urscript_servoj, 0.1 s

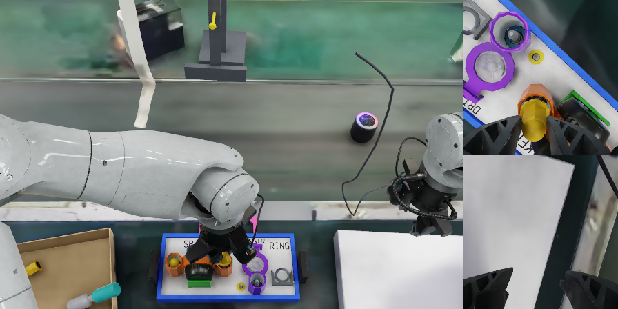R joints 65 -33 -76 -108 31 11 68, 362 -342 144, 0 0 -100, 98 18 0, 45. L joints 147 70 -143 -112 -39 21 -55, 309 16 91, -4 -3 -100, -65 76 0, 19. Camera 0 11 855, 58 -1 -81, 0 -100 1
servoj([1.1428, -0.5678, -1.3254, -1.8822, 0.5356, 0.1911, 1.1831]) # right
rq_move(109) # right
servoj([2.5630, 1.2280, -2.4987, -1.9616, -0.6852, 0.3633, -0.9576]) # left
rq_move(194) # left

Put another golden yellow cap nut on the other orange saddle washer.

servoj([2.5689, 1.2311, -2.4925, -1.9631, -0.6790, 0.3649, -0.9507]) # left
rq_move(209) # left
